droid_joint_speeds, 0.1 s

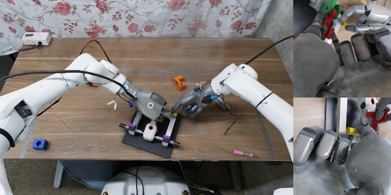R joints -17 -53 -49 -100 30 -61 45, 465 -110 86, -52 75 -42, -35 26 90, 11, tips -47 -143 235, -46 -162 235, -18 -133 140, 0 -134 138, 15 -145 126. L joints -7 36 76 -88 106 -54 46, 446 -39 105, 40 -28 -88, -34 -93 14, 8, tips -56 155 214, -58 172 215, -27 150 121, -12 153 121, 8 162 108. Camera 32 1 866, 55 -1 -84, -1 -100 0

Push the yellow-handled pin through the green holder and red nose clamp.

[0.00, 0.00, 0.00, 0.00, 0.00, 0.00, 0.00, 1.00, 0.000, 0.000, 0.000, 0.000, 0.000, 0.000, 0.000, 0.000, 0.000, 0.000, 0.000, 0.000, 0.000, 0.000, 0.000, 0.02, -0.01, 0.01, 0.01, 0.01, 0.01, -0.01, 1.00, 0.000, 0.000, 0.000, 0.000, 0.000, 0.000, 0.000, 0.000, 0.000, 0.000, 0.000, 0.000, 0.000, 0.000, 0.000]
